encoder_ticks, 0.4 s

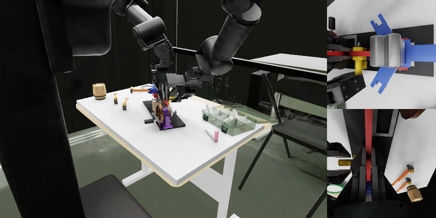R joints 113 -144 -61 -81 27 -22 -2, 334 -29 71, 0 74 -68, 27 65 71, 25. L joints 107 163 66 -105 -142 -51 22, 275 -30 80, -11 -24 -97, 93 -38 -1, 10. Camera -279 -695 402, 59 71 -40, 77 -64 0
3330,409,1353,1127,2358,1803,2024,25,3267,3903,2794,857,433,1463,2298,10

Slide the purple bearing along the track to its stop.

3285,493,1357,1053,2365,1786,2043,26,3267,3902,2794,857,433,1464,2298,0
